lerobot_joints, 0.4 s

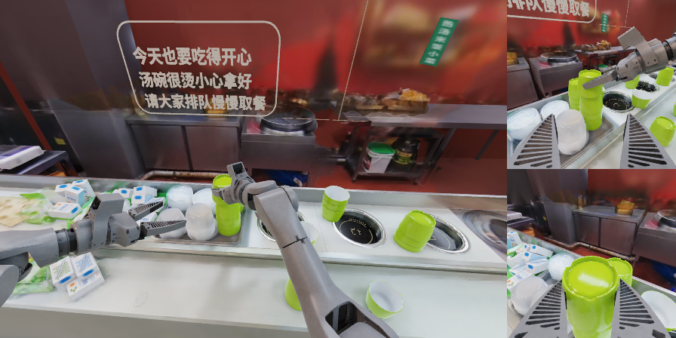R joints -34 15 -23 -96 -12 -55 9, 703 130 234, 76 42 -49, 48 -88 0, 90. L joints 73 31 -30 -119 -20 31 -56, 528 279 266, 71 -59 -38, -64 -77 0, 119. Base. Camera 59 23 734, 84 -1 -54, -1 -100 0
{"right_j1.pos": -34.0, "right_j2.pos": 14.5, "right_j3.pos": -23.4, "right_j4.pos": -96.0, "right_j5.pos": -12.2, "right_j6.pos": -55.5, "right_j7.pos": 8.9, "right_grip.pos": 75, "left_j1.pos": 72.5, "left_j2.pos": 30.6, "left_j3.pos": -29.9, "left_j4.pos": -118.8, "left_j5.pos": -19.7, "left_j6.pos": 31.2, "left_j7.pos": -55.7, "left_grip.pos": 99, "forward.pos": 0.0, "left.pos": 0.0, "turn_left.pos": 0.0}

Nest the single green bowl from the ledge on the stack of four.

{"right_j1.pos": -34.2, "right_j2.pos": 11.1, "right_j3.pos": -24.5, "right_j4.pos": -92.2, "right_j5.pos": -5.9, "right_j6.pos": -50.6, "right_j7.pos": 4.6, "right_grip.pos": 63, "left_j1.pos": 72.5, "left_j2.pos": 30.6, "left_j3.pos": -29.9, "left_j4.pos": -118.8, "left_j5.pos": -19.7, "left_j6.pos": 31.2, "left_j7.pos": -55.7, "left_grip.pos": 100, "forward.pos": -0.1, "left.pos": -0.2, "turn_left.pos": 0.0}
